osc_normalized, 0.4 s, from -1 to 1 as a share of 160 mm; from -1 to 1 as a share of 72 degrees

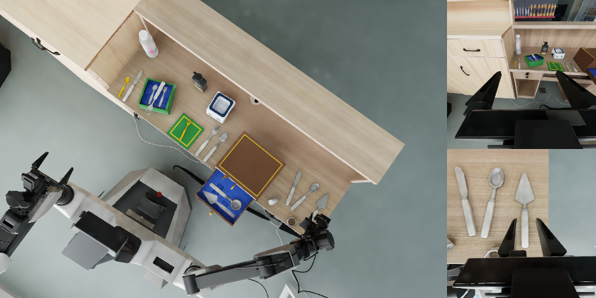R 453 -652 44, 68 -6 -73, -7 -100 2, 36. L 126 327 284, 100 0 -9, 0 -100 -1, 105. Camera 355 -239 1499, 10 6 -99, 51 -86 0

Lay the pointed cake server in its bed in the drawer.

[0.053, 0.006, -0.136, 0.004, 0.008, -0.010, 0.31, 0.000, 0.000, 0.000, 0.000, 0.000, 0.000, -1.00]
